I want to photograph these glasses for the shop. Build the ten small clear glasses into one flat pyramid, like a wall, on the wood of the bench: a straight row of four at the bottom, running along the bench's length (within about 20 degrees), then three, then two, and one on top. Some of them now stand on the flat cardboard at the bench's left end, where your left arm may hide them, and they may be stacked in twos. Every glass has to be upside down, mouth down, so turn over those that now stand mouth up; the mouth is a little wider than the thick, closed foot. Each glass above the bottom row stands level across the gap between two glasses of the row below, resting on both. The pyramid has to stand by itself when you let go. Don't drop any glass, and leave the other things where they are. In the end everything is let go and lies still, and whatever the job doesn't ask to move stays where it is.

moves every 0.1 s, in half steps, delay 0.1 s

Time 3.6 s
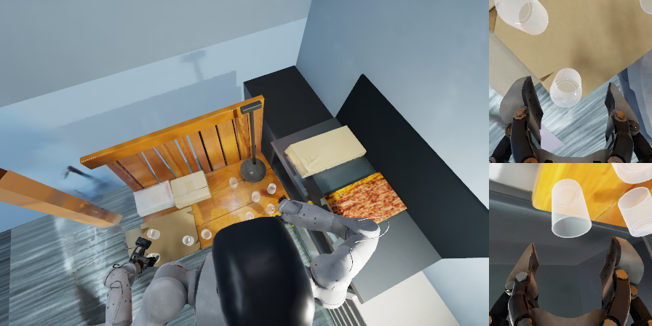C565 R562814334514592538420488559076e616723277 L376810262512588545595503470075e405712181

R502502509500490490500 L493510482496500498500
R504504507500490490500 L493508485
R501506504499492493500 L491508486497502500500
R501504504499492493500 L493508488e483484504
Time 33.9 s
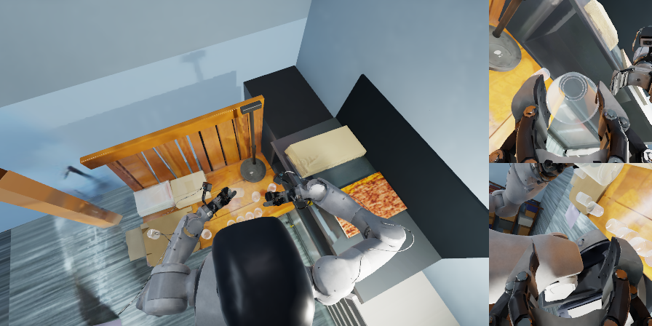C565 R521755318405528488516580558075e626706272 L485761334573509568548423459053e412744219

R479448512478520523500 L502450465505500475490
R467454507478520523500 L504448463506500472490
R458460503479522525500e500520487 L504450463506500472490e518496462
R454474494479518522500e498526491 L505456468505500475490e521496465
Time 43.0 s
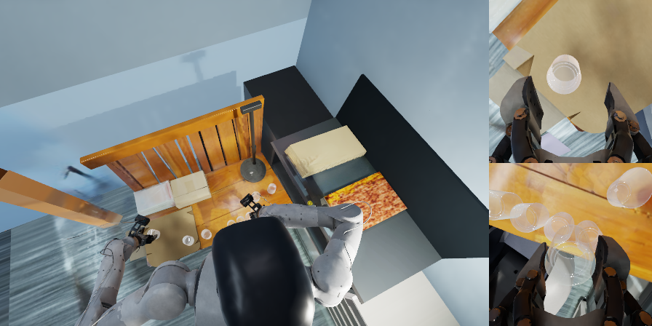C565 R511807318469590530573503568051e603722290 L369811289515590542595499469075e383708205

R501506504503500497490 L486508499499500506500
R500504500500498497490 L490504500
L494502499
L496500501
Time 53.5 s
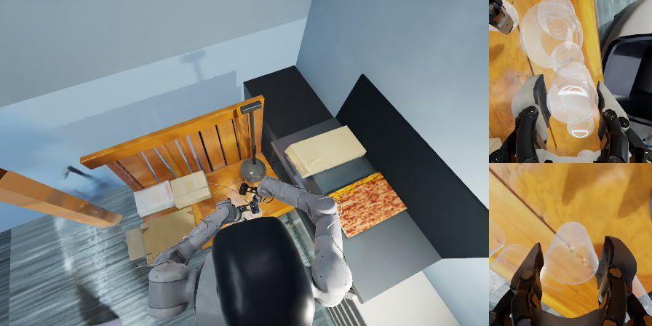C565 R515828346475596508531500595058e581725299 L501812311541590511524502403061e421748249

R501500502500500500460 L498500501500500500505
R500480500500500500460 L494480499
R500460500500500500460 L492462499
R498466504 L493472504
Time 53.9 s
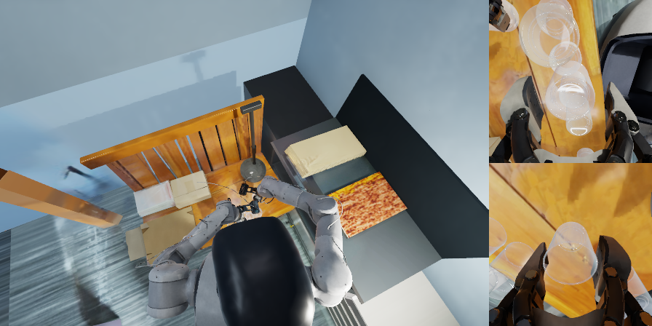C565 R515827345475597508531500595053e582725300 L501810311541590511523501403074e420748250

R498484507 L495490504
L496500501
L496500501
L496500501
L496500501
L496502501
L496502501
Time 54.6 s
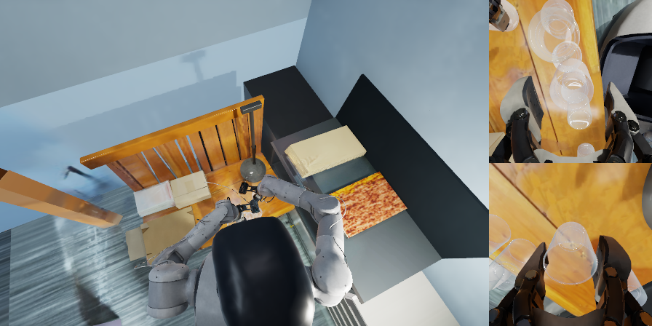C565 R515824346475596508531500595053e584723300 L501807311541590511523502403074e419748249

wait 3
R492474494495502512490 L496476501497492487500
R486446489491504523490 L490452500494486474500
R484432493492504528490 L481442505495482468500
R481430490491504530490 L481444505493482467500
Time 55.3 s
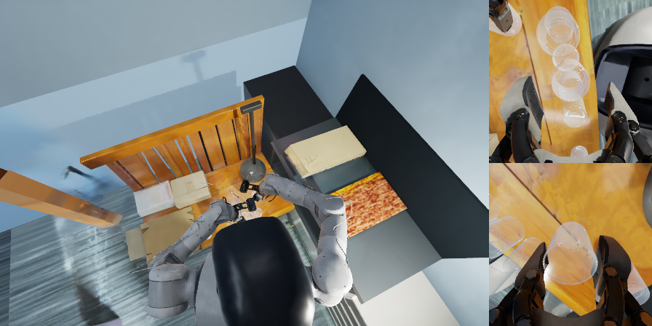C565 R513817344465594504532508594053e589721299 L500801311552585511529495404074e416747246

R479432487491504530490 L478446505492482468500
R481434487490504529490 L477446506493482469500
R479434484490502529490 L475446505495482468500
R479434487492504528490e532508476 L475446505495482468500
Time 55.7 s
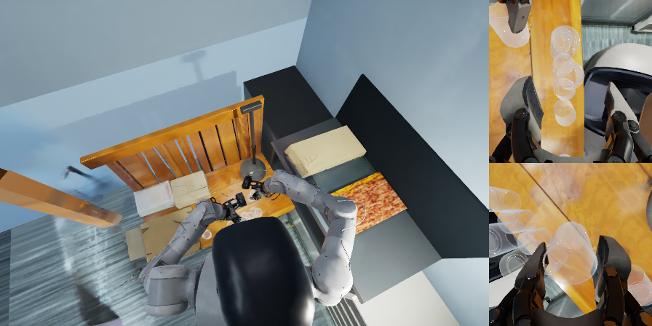C565 R509803341446584498532522592053e597719296 L496789312569571515538481410074e409745238

R477434485490504529490e531512475 L473448504493482469500
R478436482490504532490 L474448506493482469500
R479438484491504530490 L474450506493482469500
R479438481490504529490 L473448504493482469500
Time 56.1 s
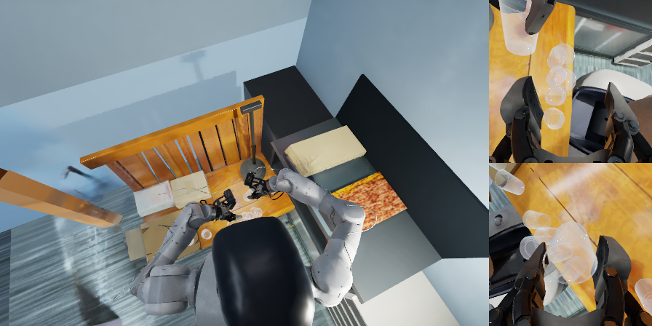C565 R504790338429570495528535589053e603720291 L492778313582553521544467416074e404742230

R479436481490504529490 L471448506493482469500
R480438482490504529490 L471450506495484468500
R479438481490504529490 L473450504493484467500
R479438481489504527490 L471452506492482468500
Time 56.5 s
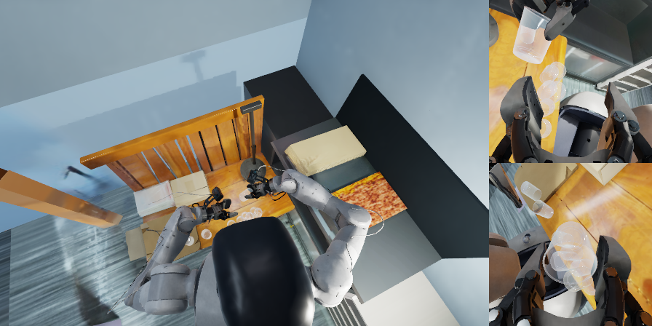C565 R500776334416553493522547585053e607720288 L487766314589534530543452424074e402740223

R479438481489504527490 L471452506493482469500
R478438482490504529490e509520480 L471450506493482469500
R478438479490504529490e508522478 L474450506492482468500
R478436479488504530490 L474450506492484468500
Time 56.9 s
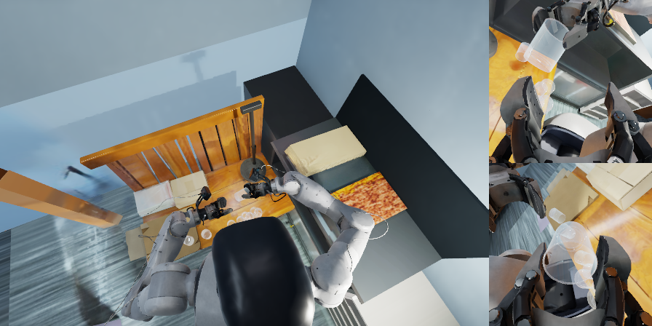C565 R495763331406535492514557581053e610722285 L481756315590514540540438432074e402738216

R478436479490504529490 L474448506493484469500
R478438479490504529490 L472448507495482468500
R478438479490502529490 L474448506493482467500
R478440479490504529490 L474450506492482468500
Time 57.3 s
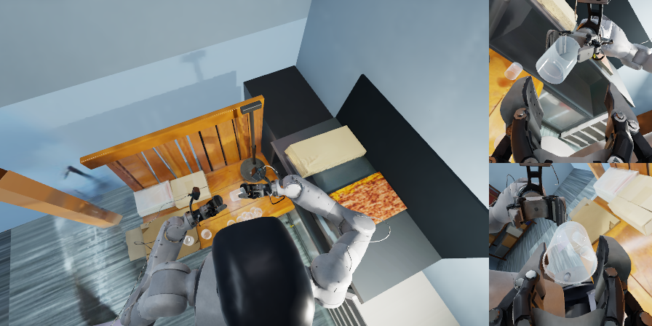C565 R490749327401513493503565576053e611724282 L475745317586495551531426440074e404737210

R476438481488504530490 L475448507492482468500
R477438478488502530490 L475448507493482467500
R475440479490504529490e489530486 L482448510493484467500
R474438477490504529490e486534486 L488448510492484468500
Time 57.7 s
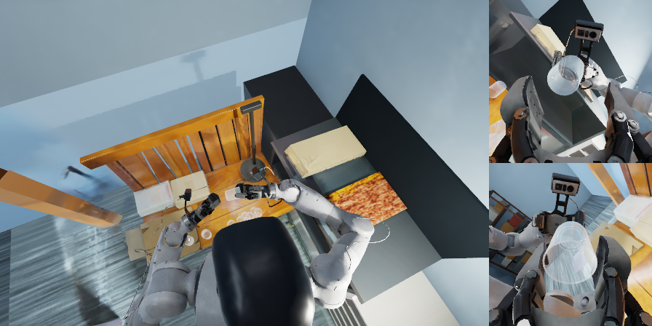C565 R486736323400492496491570571053e611727280 L470734319576479562519417448074e407736204

R483464486493502516490 L497468505496490483500
R492490494497500505490 L500490500
hold
hold
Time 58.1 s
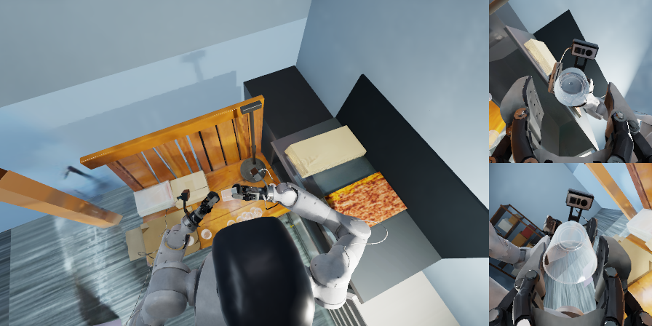C565 R483730321402482498485571569053e609731278 L469729319569472567513414451074e411737202

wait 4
L518502503
L539504507
L550502508
L549498506
L538496505
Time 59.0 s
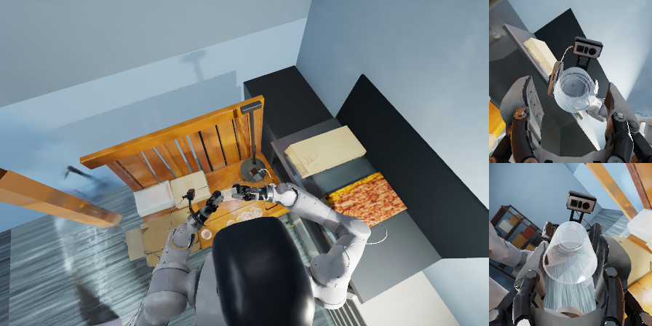C565 R483730321402482498485571568053e609731278 L476730321569473567514414451074e414740203

L527496504
L514496501502500499460
L507498499500500497460
L504500499499502498460
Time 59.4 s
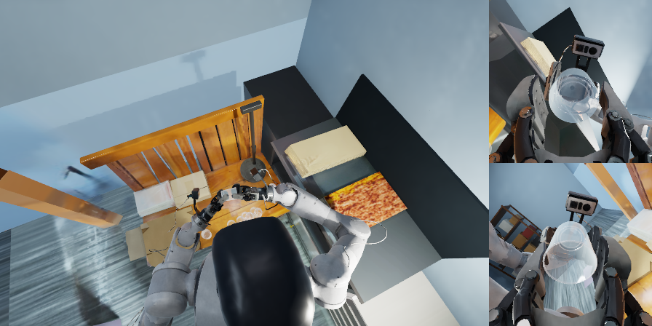C565 R483730321402482498485571568053e609731278 L480729322569472567513414451057e417742204

L504500499500502500460
R502500499500500500524 L504500499500502500460
R502500499500500500524 L504500499500500500460
R521500504500500500520 L485500494
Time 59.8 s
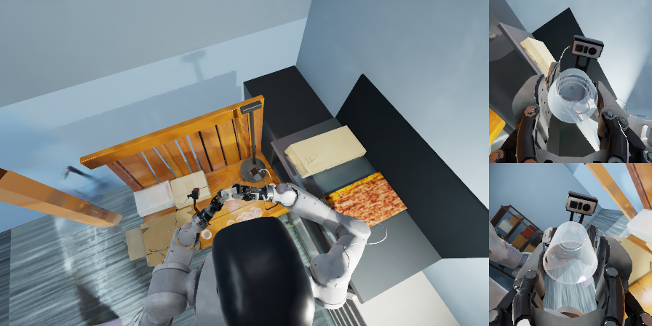C565 R483730321402481498485571568063e609730278 L480729322569472567513414451051e417742204

R539502510 L464500491
R549522519506494485500 L453510487500506513490
R553542527512490470500 L453522484503510526490
R535526523509496480500 L471514490502506519490
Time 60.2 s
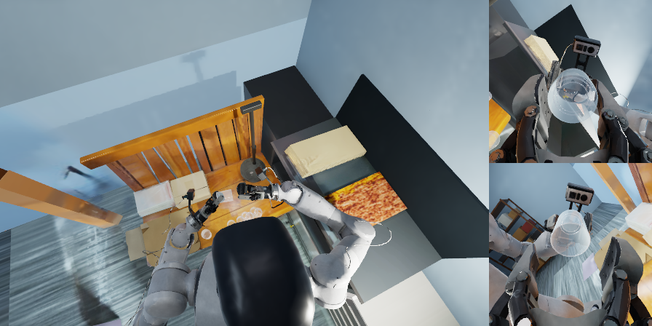C565 R490733322401488493487571570075e612728278 L473731320572476565516415450051e412739203

R529530523509494480500 L482524491502506519490
R535550521512488470500 L485538484503510526490
R526532523509494480500e497496505 L485530491502506519490
R525532521509494480500e495500507 L492532491502506519490
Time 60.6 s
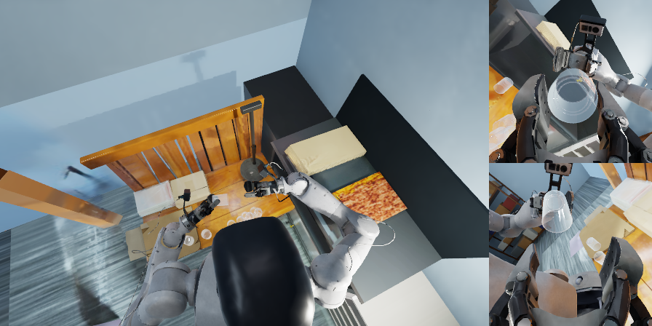C565 R497741327401506487494567574075e613723280 L469736318578486561527419448051e406735203

R532550523512490470500 L497546487503508526490
R525532524509496480500 L496532493501506517490
R522532521509494480500 L501532492501506517490
R531554522512488470500 L504546489503510526490
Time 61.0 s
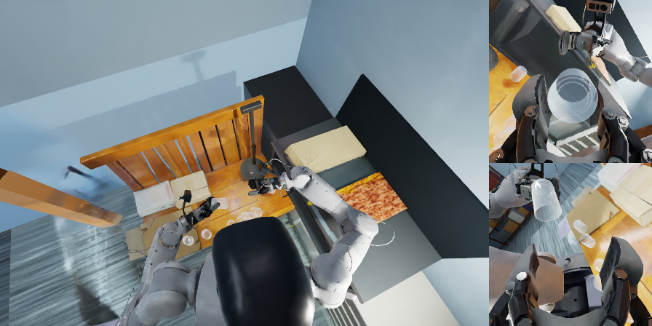C565 R502748330404523483501562579075e612722282 L468744316582497558536424445051e403733204

R522534521508494481500 L502532493502506519490
R522534521508494481500 L506530492504506517490
R532552523512490470500 L511544488505510525490
R524534519508494478500e486504511 L509530492501508514490
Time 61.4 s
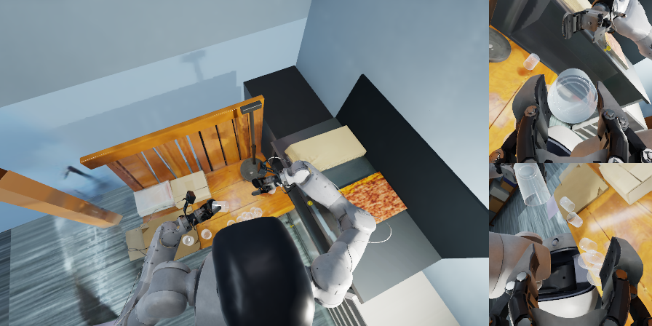C565 R508758334411541479505556583075e610721286 L469752314584509554545433441051e402733205

R521534519509494480500e483506511 L511530494501508517490
R529552523511490473500 L512544490503510526490
R521534516508494481500 L511530491501506517490
R521534519509494480500 L512530493501506517490
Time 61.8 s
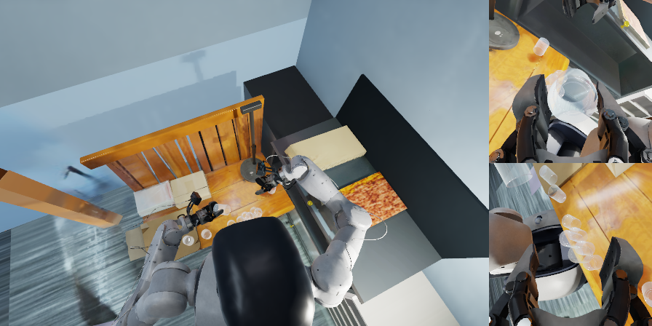C565 R513766338421556477509548587075e606720289 L471760312584521549551441438051e402734207

R530552524512490470500 L515544490503510526490
R521534516506492479500 L515528493501508514490
R521536516506492479500 L515526493501508514490
R532554523512490470500 L516544492503510526490
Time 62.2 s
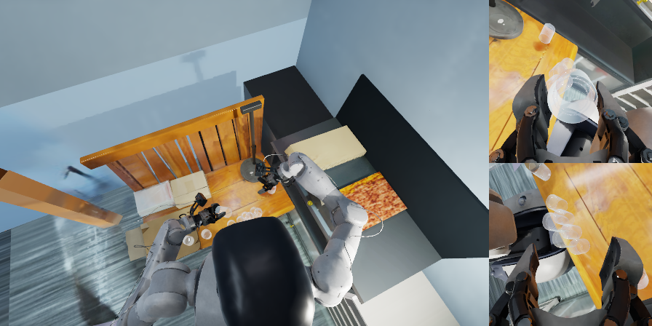C565 R518774341432570477511541591075e603719292 L472767311583532546556449435051e402734208

R521536516509494480500 L515530493503506516490
R521534516508494481500 L518526493501508514490
R530552524512490470500 L519542492502510524490
R520536515506492479500 L516528495503506516490
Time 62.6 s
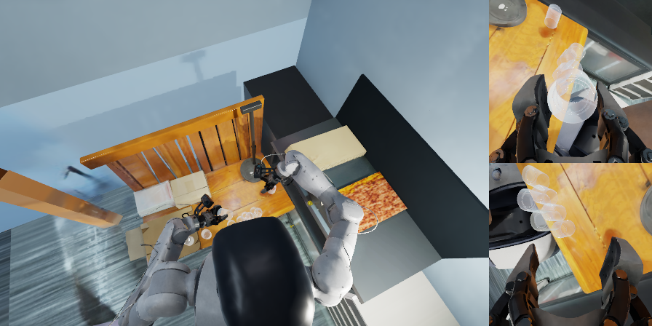C565 R523783346447582479512532594075e599718295 L475776310579545542560460431051e403736210

R520534515506492479500e481482518 L518526493503508516490
R533552525512490470500e474480522 L519542492503510526490
R523536515508492478500 L518526493503508516490
R521538513508492478500 L519526492501508514490
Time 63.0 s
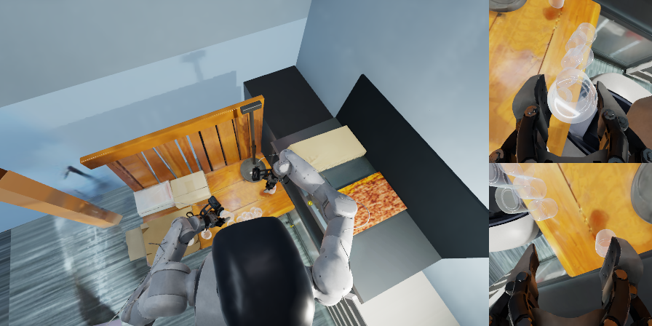C565 R528791349464591481510524597075e593716299 L477783309573556539562470427051e404738212

R532552523514490470500 L518542493503510526490
R519536513508494481500 L519528492501506514490
R520538512506494479500e473492514 L521528494501506514490
R531554522512490470500e460494517 L518546493503510526490
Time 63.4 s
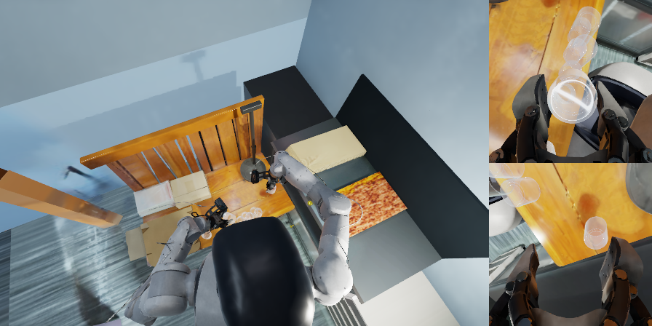C565 R532799353479597487507515599075e589717301 L480790308567565537562480424051e405739214

R521538513508492478500 L519528492501508514490
R520534512506494482500 L519524495500506513490
R525538518508494478500 L515532496502506519490
R520542512508494478500 L521530494501508517490
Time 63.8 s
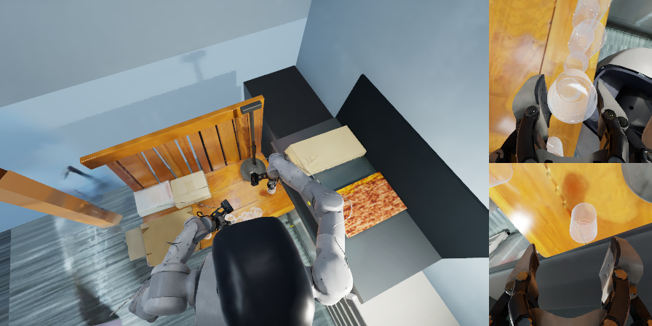C565 R537807357496600493503508600075e583717303 L482797307558573535560490421051e407742217

R512524505504496486500 L513518494500506510490
R511520504502496490500 L510514497501504507490
R514522507504496489500 L509516498502504509490
R511524504504498489500 L510516497502504509490
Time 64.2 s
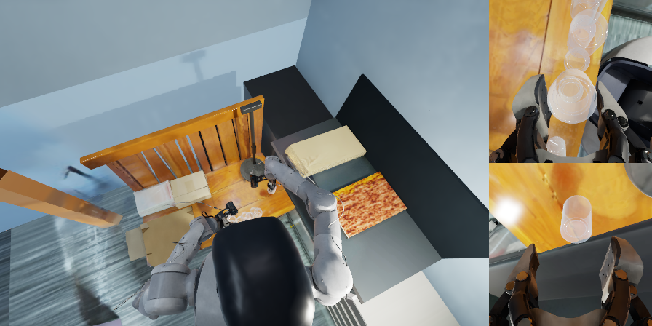C565 R539812359507600496500504600075e577718304 L484801306553577534558496419051e409743219

R508518504502498490500e481496505 L507512496501502507490
R508514504502498493500e482492507 L507510496499502506490
R511510507504498492500 L506508498499502506490
R512510505504498492500 L504508499
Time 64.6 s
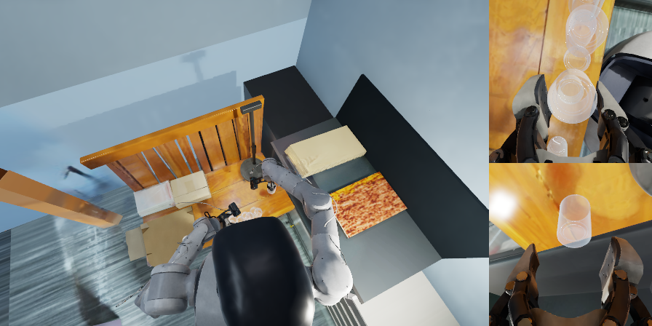C565 R540816359512599498498502600075e574718305 L485804306550580534557500418051e411744220

R507510505502498493500 L506508498500502503490
R507510502501500494500 L506508498501502504490
R506508501502500496500 L507506499
R506506501 L504504499
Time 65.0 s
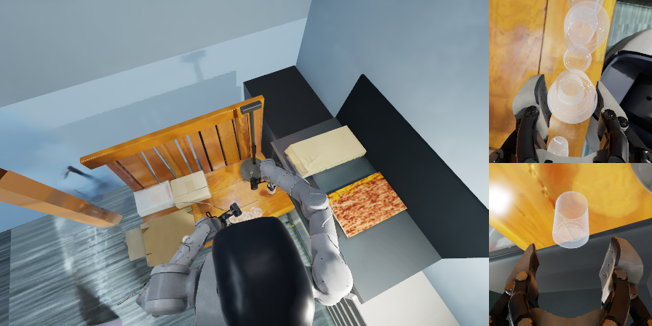C565 R541817360516599500497500600075e571719305 L485806306548581534556501417051e411745221

R503504500
hold
hold
hold
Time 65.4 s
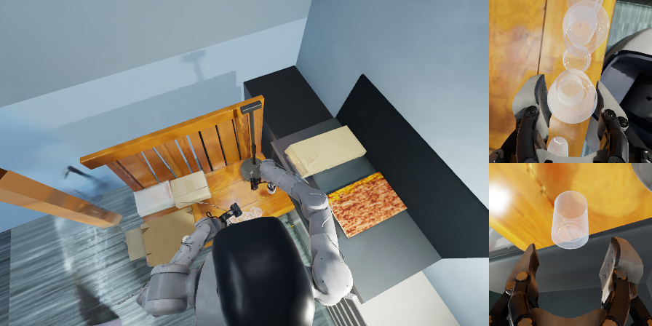C565 R542818360517599501497500600075e571720304 L486806306548581534556501417051e412745221

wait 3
R504520499 L508510504498502501490
R506542498 L516520507
R506552495 L517520504
R506546495 L511516501
R506530498 L506512501
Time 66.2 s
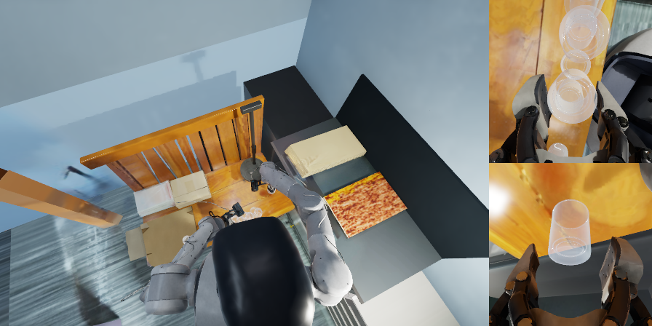C565 R542826360516599501496500600075e567723303 L488809307547582533555501417051e414746223

R504520499 L503508500
R503518500 L500506500
R502512499500500500460 L500502500500500500525
R502506499499500498460 L500500500501500502525
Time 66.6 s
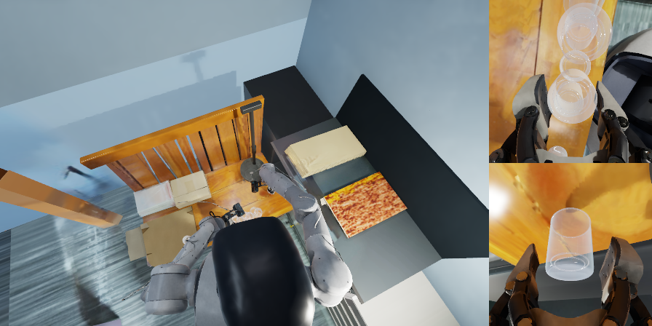C565 R543830360517599501497500600069e563725302 L488811307547582533555501417052e414747223

R501500502500500500460 L502500499501500502522
R500500500500500500460 L503498497500500500505
R502480499500500500460 L499480496
R502460499500500500460 L495462494
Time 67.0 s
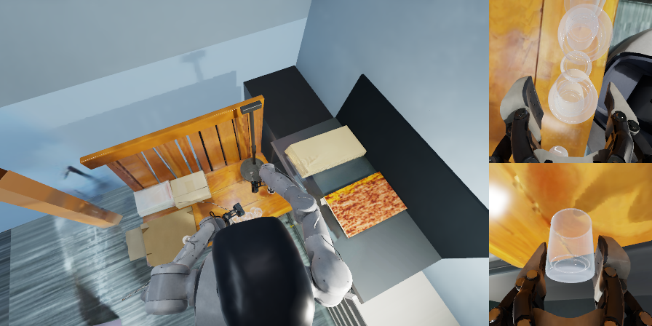C565 R543830360517598500496500600051e563725302 L488810307547582533555502417074e414746223

R497468505 L493472498
R494486505e504484507 L496490501
Re497490505 L496500498
R501496504
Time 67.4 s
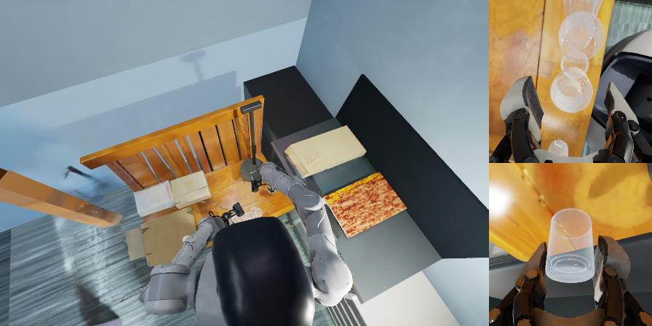C565 R543826360517599500497500600051e567722303 L488806306547582533555502417074e413746223

R500498503
hold
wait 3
R496468498500508500490 L484494493498494501500
R493440495500516500490 L469490487497488503500
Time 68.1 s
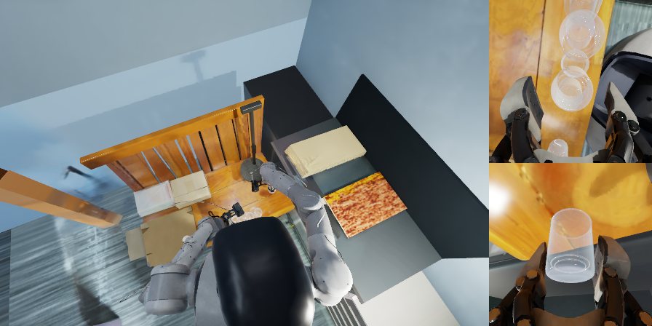C565 R543825359517598500498500600051e567721304 L487806306547582533556502417074e413746222

R492442499501514502490 L471490487497490503500
R484446490501512502490 L474492487497492503500
R478440479500512500490 L470494488498490501500
R471432477501512502490 L466496487497488503500
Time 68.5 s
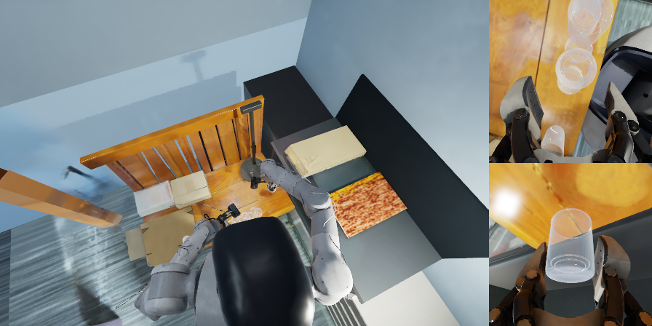C565 R542813357518598498509500600051e574716305 L481804304543583535562501421074e411744218

R479452487501508502490 L478498489498492501500
R475460479501506502490 L478500489498494501500
R468458467500512500490 L469502487497492503500
R457450460501512502490e505456512 L460504486497490503500
